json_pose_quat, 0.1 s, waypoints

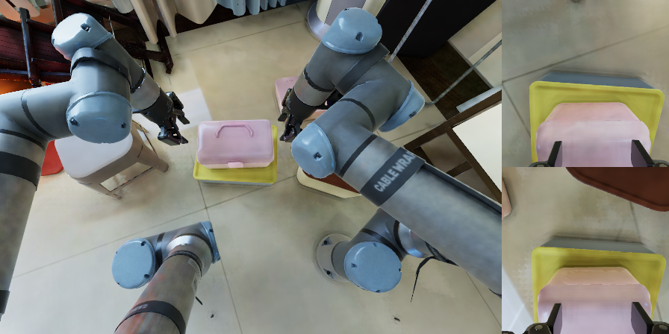R 374 -84 245, 0 21 -98, -100 -3 0, 63. L 361 210 242, 0 -21 -98, 100 4 -1, 63. Camera 79 7 766, 31 1 -95, 1 -100 0
{"right": {"position": [0.374, -0.084, 0.245], "rotation": [0.075, -0.715, 0.691, 0.076], "gripper": 0.063}, "left": {"position": [0.361, 0.210, 0.242], "rotation": [0.076, 0.689, 0.716, -0.077], "gripper": 0.063}}

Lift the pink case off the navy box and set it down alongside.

{"right": {"position": [0.372, -0.084, 0.211], "rotation": [0.122, -0.708, 0.685, 0.122]}, "left": {"position": [0.362, 0.212, 0.208], "rotation": [0.122, 0.685, 0.708, -0.121]}}
